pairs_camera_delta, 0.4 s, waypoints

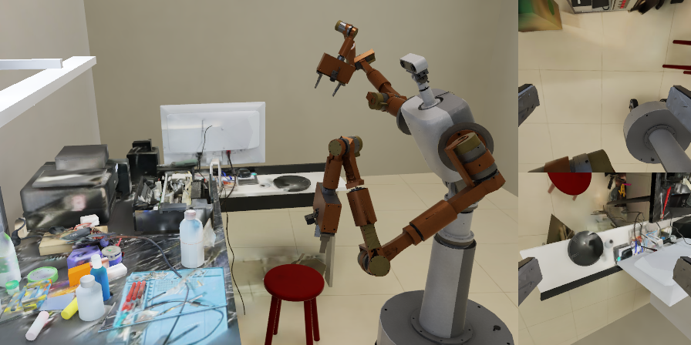R 309 -387 2192, -41 86 31, -91 -38 -16, 84. L 176 196 1351, -11 93 35, -4 -35 93, 84. Base. Camera 854, 0 -94 -34

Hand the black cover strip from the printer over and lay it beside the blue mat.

R: position x=+0 y=+0 z=+0 rotation rx=+0.1 ry=+0.0 rz=+0.1 | L: position x=+0 y=+0 z=+0 | base forward=+18 left=+9 turn_left=-0.2
